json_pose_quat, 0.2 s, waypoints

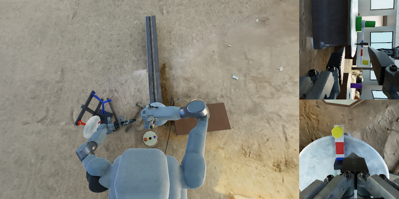R 376 -29 194, 5 -9 -99, 24 97 -8, 0. L 401 122 151, 29 -95 -7, 0 -7 100, 33. Camera 79 -26 1516, 36 1 -93, 0 -100 -1
{"right": {"position": [0.376, -0.029, 0.194], "rotation": [0.031, 0.118, 0.992, -0.042], "gripper": 0.000}, "left": {"position": [0.401, 0.122, 0.151], "rotation": [0.674, 0.724, 0.099, 0.109], "gripper": 0.033}}

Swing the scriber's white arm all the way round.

{"right": {"position": [0.374, -0.029, 0.174], "rotation": [0.032, 0.118, 0.992, -0.043]}, "left": {"rotation": [0.673, 0.724, 0.099, 0.109], "gripper": 0.034}}
